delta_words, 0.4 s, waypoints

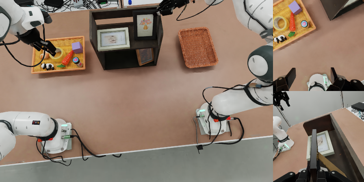R 92 688 655, -86 48 -19, -4 31 95, 14. L -420 641 396, 0 100 0, 93 0 -37, 75. Camera 1113, -1 95 31, 100 1 0

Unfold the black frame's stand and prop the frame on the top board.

R left 11 down 7 tipnear 2 ccw 1 close 14 L right 1 up 2 away 1 tipaway 0 close 1
